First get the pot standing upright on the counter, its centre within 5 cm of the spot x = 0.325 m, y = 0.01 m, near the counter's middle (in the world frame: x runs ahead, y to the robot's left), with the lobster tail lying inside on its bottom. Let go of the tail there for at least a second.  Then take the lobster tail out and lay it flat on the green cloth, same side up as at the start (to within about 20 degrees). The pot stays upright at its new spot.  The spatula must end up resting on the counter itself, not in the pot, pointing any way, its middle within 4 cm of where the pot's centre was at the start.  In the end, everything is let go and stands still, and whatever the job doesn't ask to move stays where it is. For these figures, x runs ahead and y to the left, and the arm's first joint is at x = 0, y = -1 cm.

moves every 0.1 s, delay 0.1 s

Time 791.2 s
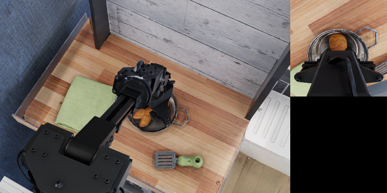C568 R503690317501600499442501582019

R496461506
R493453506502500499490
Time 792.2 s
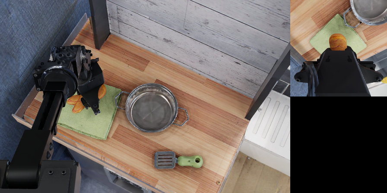C568 R472680320500600500450500587019

R499511498
R499505499
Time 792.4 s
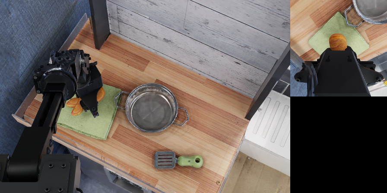C568 R472683319499600500450500587019

hold
hold
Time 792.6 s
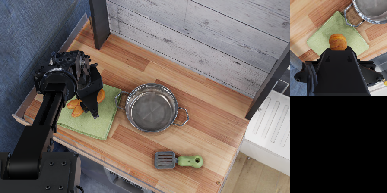C568 R472683319500600499450500587019

hold
R499509500
R499516500
R499516498
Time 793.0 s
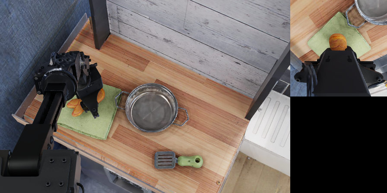C568 R471685320500600500450499587019

R499513498
R499507498499500500523
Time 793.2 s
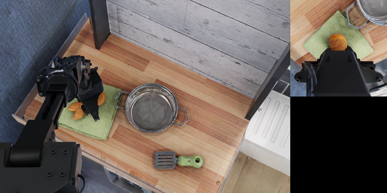C568 R471688320500600500450500587019

R500502498500500500523
R500501499500500500515
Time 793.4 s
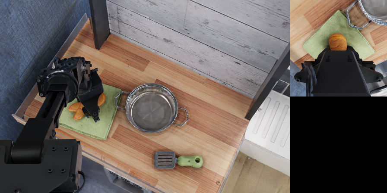C568 R471689320500600500450500587032

hold
hold
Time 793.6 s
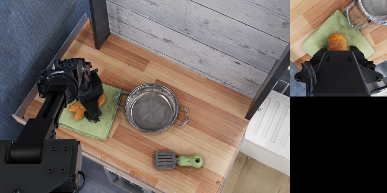C568 R471689319500600500450500587040

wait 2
R500486503
R499473505
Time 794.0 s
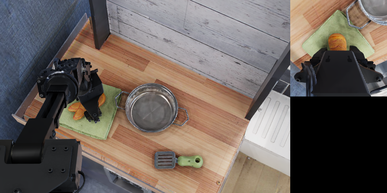C568 R471689319500600499450501587040

R516469497501505500500
R533469490503511500500
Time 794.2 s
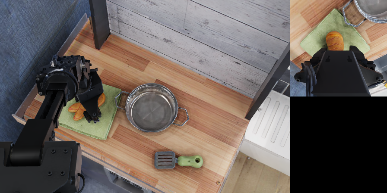C568 R471686318500600496451503587040

R550481478501517499500
R559494469500521500500
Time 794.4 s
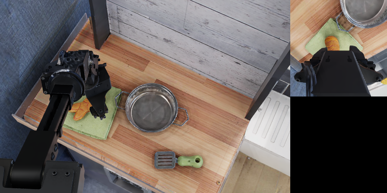C568 R478680317500600500458500591040

R560499466500521500500
R560499467500521500500
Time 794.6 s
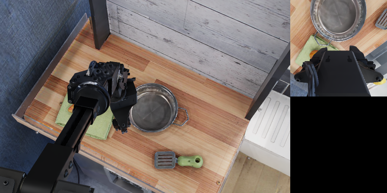C568 R489680310500600498471502596040

R556499470501520500500
R552499472501518500500
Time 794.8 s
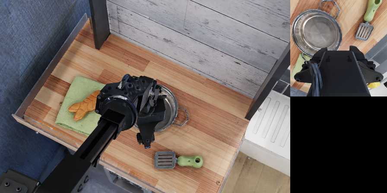C568 R501680304500600497484503599040

R543500474501515500500
R536501476501513500500
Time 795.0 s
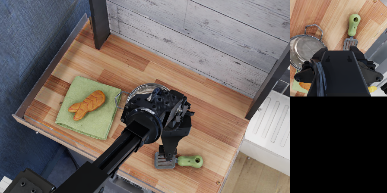C568 R510680299499600498495502600040

R525503483501509499505
R516505489501506500505
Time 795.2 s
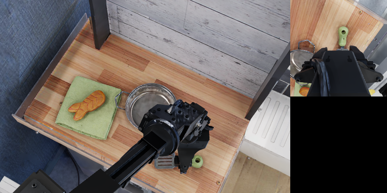C568 R516680295500600498503502600041

R508503495
R503502497
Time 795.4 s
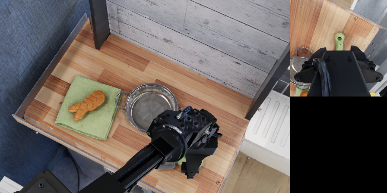C568 R519681293500600499506501600045

hold
hold
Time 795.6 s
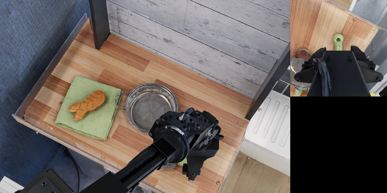C568 R519681293500600499506501600045

R501509499
R502517497
R500522496
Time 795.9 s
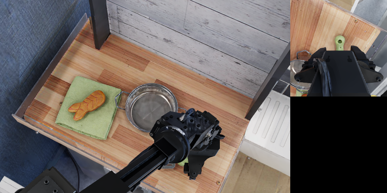C568 R520683293501600500506500600045

R499521497499502501500
R499517498
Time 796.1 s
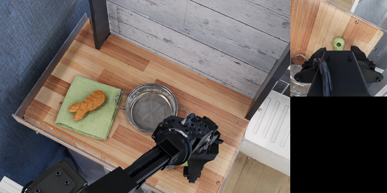C568 R520687293501600500506500600045

R499513497
R499507498499500500465
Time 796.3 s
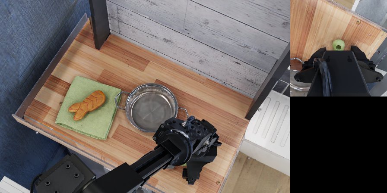C568 R520690293501600500506500600045

R500502498499500500465
R499500499500500500479
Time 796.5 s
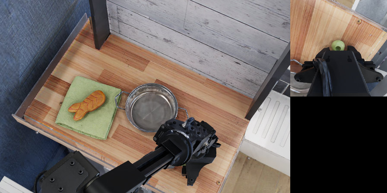C568 R520691292500600500506500600026

R500501499500500500490
R500500499500500500490
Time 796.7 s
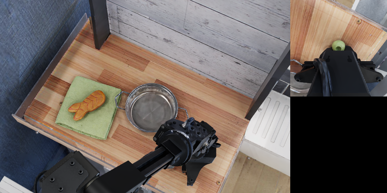C568 R520691292500600500506500600020

R500500499500500500490
R502489502
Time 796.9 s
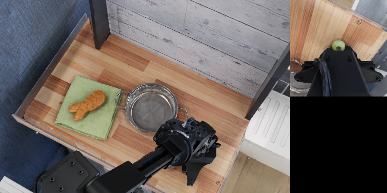C568 R520691292500600500506500600020

R504477504
R506470511499492500490
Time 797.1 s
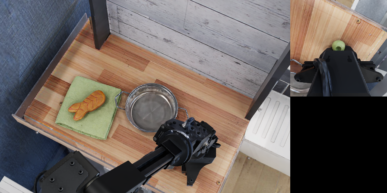C568 R519690292499600498506502600020

R512464522501485499490
R519476531502478499490
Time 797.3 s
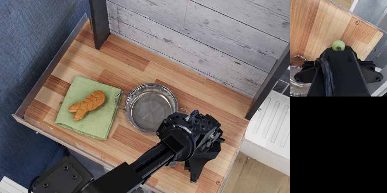C568 R521685294498600496500504600020

R524489536502472499490
R519498531501475500490
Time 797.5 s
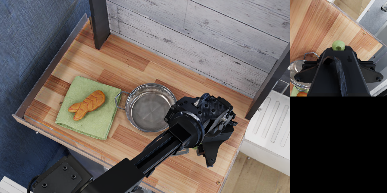C568 R526679300501600499482501598020

R512504522500480501490
R507504514500487501490
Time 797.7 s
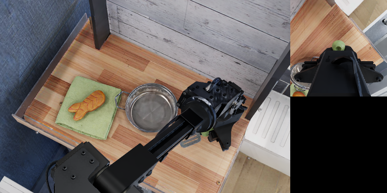C568 R530680305501600499465501594020

R504505510500493500490
R501503505499496500490
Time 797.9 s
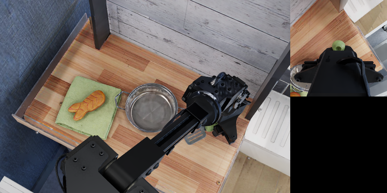C568 R531681307501600499458501591020

R499500503
R500498503
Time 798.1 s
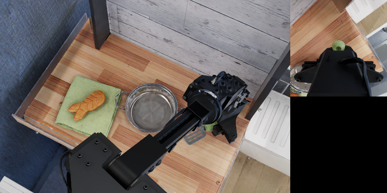C568 R531682308501600499457501590020

R500497502
R500497502
R500498502
R501498503
R500497502
R501497502
R500498502
R500498502
R501498502
R500497502
R500506502
R500516502
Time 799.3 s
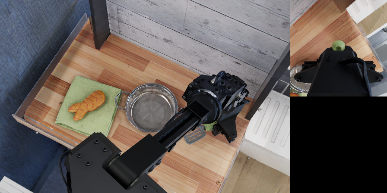C568 R531682308501600499457501590020

R499520502
R498520501
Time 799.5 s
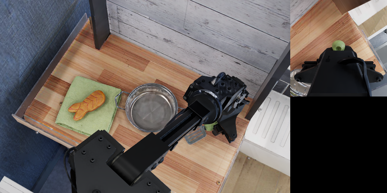C568 R532685309501600500457501590020

R498517500
R497513500
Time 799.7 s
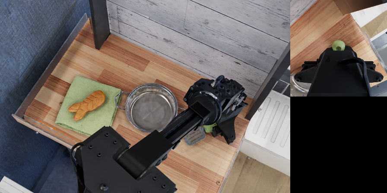C568 R532689309501600500456501590020

R498507499500499501518
R498503499500500501518
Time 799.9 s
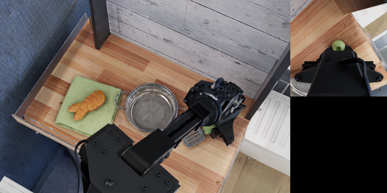C568 R532691309501600499456501590022

R499500500500500500512
hold
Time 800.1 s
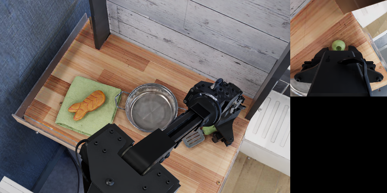C568 R532691309501600499456501590036

hold
hold
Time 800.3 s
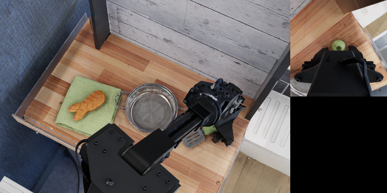C568 R532691309501600499456501590037

hold
R501487503
R503474505
R503461499
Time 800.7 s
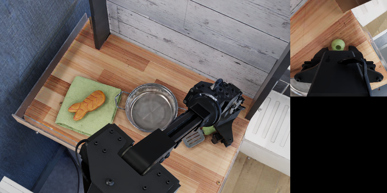C568 R531691308499600497456502590037

R504451497502501499500
R499455490502501498510
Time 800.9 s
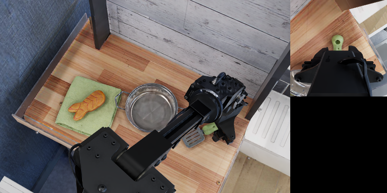C568 R531684308498600496456503590037

R495463486502501498510
R495473487501501499509
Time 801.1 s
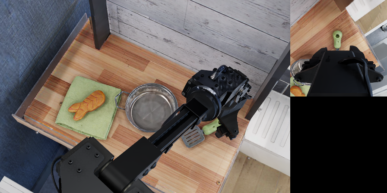C568 R530675307500600498456502590043

R495483488
R497491492
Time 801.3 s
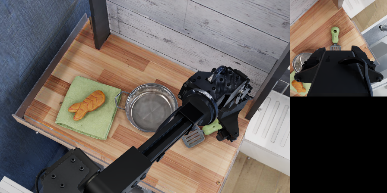C568 R529671305501600499456501590048

R499495496
R500497497
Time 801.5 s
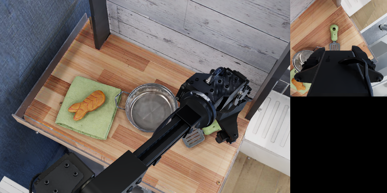C568 R529669304501600499456501590049

R500497498
R499498499
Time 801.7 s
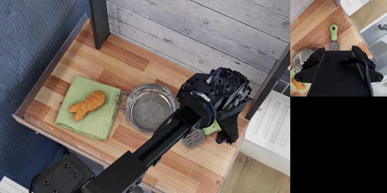C568 R529669304501600499456501590049

R500499498
R500499498
R499498499
hold
R501498498
hold
R500498499
hold
hold
R500498499
R500498498
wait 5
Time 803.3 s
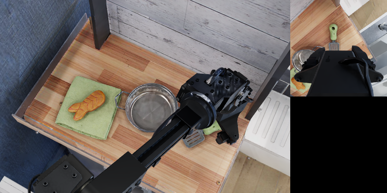C568 R529669304501600499456501590049

hold
hold
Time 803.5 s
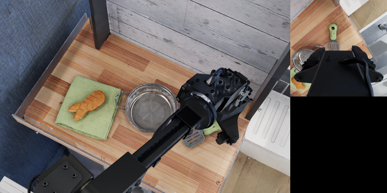C568 R529669304501600499456501590049

hold
hold
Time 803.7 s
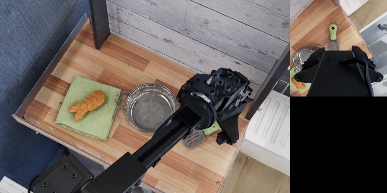C568 R529669304501600499456501590049

done
